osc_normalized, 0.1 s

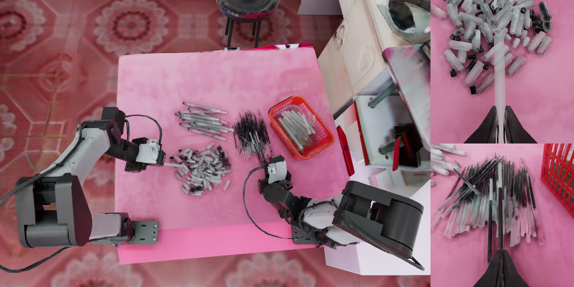R 218 -138 22, 86 21 -46, 25 -97 2, 1. L 211 217 69, -8 -60 -80, -99 13 0, 8. Camera 0 40 862, 33 -1 -94, 0 -100 1

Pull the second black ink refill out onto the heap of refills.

[0.002, -0.001, -0.001, 0.000, 0.000, 0.000, 0.47, 0.000, 0.000, 0.000, 0.000, 0.000, 0.000, 1.00]
